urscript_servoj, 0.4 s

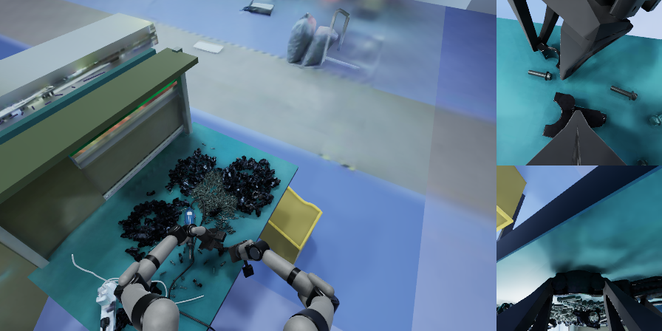R joints -35 24 -58 -93 -110 -45 -34, 471 30 18, 43 25 -87, -50 87 0, 46. L joints -31 37 -39 -76 1 -10 -74, 462 106 30, -17 -65 -74, -97 25 1, 0. Camera -50 -31 1209, 66 4 -75, 9 -100 3
servoj([-0.6171, 0.4126, -1.0186, -1.6254, -1.9149, -0.7821, -0.5927]) # right
rq_move(126) # right
servoj([-0.5409, 0.6508, -0.6893, -1.3212, 0.0229, -0.1682, -1.2844]) # left
rq_move(255) # left

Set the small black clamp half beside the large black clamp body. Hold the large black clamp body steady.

servoj([-0.6710, 0.4282, -1.0444, -1.6690, -1.9399, -0.8315, -0.5049]) # right
rq_move(141) # right
servoj([-0.5337, 0.6473, -0.6904, -1.3141, 0.0166, -0.1719, -1.2686]) # left
